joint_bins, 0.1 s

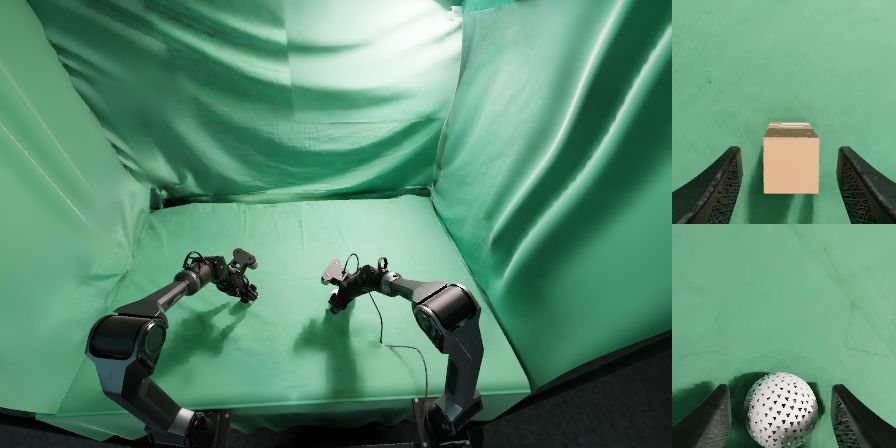R joints 28 110 -58 42 22 -67, 339 -59 28, 26 40 -88, 82 -57 -1, 56. L joints -12 100 -60 -6 38 30, 352 217 59, 26 -19 -95, -58 -82 1, 56. Camera -109 -34 896, 65 -3 -76, -6 -100 -1

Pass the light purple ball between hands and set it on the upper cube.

128 128 128 128 128 128 122 128 128 128 128 128 128 143
